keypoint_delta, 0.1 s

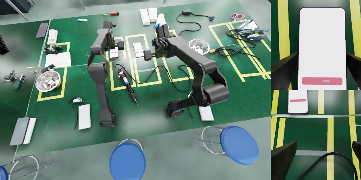R 133 525 439, -9 87 49, 99 0 17, 86. L -188 614 583, -4 91 41, 100 0 10, 68. Camera 659, -1 94 34, 100 1 0

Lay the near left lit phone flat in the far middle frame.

R500500500496500499504500501 L508524508461498498543499506
